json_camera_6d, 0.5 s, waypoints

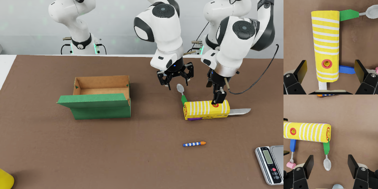R 151 -37 923, 26 65 72, -96 24 12, 69. L 295 3 945, -4 59 81, -5 -81 59, 87. Camera 896, 0 -59 -81
{"right": {"position": [0.151, -0.037, 0.923], "rotation": [0.095, 0.723, -0.684, -0.962, 0.244, 0.124], "gripper": 0.069}, "left": {"position": [0.295, 0.003, 0.945], "rotation": [-0.998, 0.017, -0.062, -0.050, -0.809, 0.585], "gripper": 0.087}}

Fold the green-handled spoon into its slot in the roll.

{"right": {"position": [0.133, -0.042, 0.932], "rotation": [0.067, 0.735, -0.675, -0.973, 0.197, 0.118], "gripper": 0.069}, "left": {"position": [0.295, 0.027, 0.963], "rotation": [-0.997, 0.051, -0.055, -0.074, -0.804, 0.591], "gripper": 0.088}}
